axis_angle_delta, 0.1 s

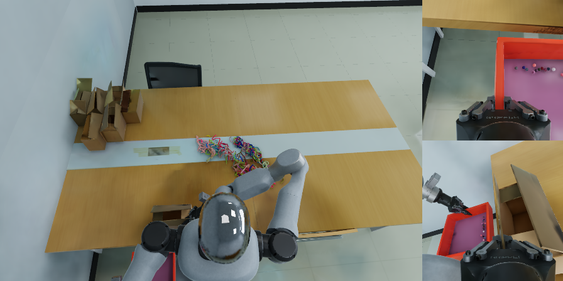R 140 177 173, -31 69 -65, 93 8 -35, 7. L -105 435 -34, 42 3 -91, 18 -98 5, 14. Camera -143 36 1455, 53 2 -85, 6 -100 2

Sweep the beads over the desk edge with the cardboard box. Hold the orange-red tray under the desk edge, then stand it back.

right position: 4.0 -2.8 0.0; rotation: 0.01 -0.01 -1.00 2.5; gripper: 0.0
left position: -0.6 4.4 4.8; rotation: 0.74 0.20 -0.64 0.5; gripper: 0.0
